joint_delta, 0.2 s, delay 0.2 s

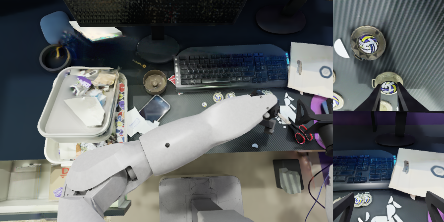R joints 30 -3 -3 127 -3 -26 1, 451 -250 135, 94 -1 -33, -1 -100 0, 89. L joints 41 27 -75 -100 -42 43 86, 425 -34 19, 0 -1 -100, -90 43 -1, 20. Camera 302 230 714, 23 -4 -97, -4 -100 3

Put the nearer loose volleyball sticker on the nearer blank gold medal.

R502500500498500503500500 L499501500501500499499534
